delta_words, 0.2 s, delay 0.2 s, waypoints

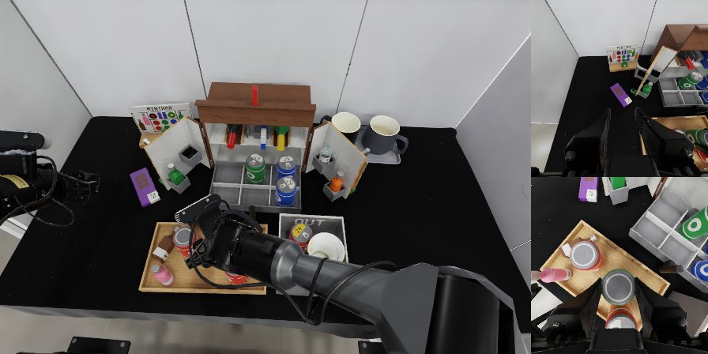R -102 552 220, -27 88 39, 81 -1 58, 50. L -342 414 283, 4 73 69, 100 -1 -5, 39. Camera 638, 0 82 57, 100 0 0

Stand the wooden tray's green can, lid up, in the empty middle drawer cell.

R left 3 up 14 away 2 tipaway 1 tipleft 1 close 7 L away 1 tipaway 0 open 1
